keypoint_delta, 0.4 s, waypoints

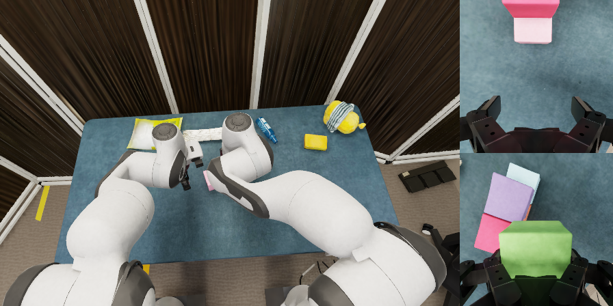R 2 911 397, -3 100 1, 65 3 -76, 66. L -192 955 392, -1 100 0, 35 0 -94, 85. Camera 1129, -2 89 46, 100 2 0

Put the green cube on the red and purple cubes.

R480513556535502500478498495 L500500500500500500500500500
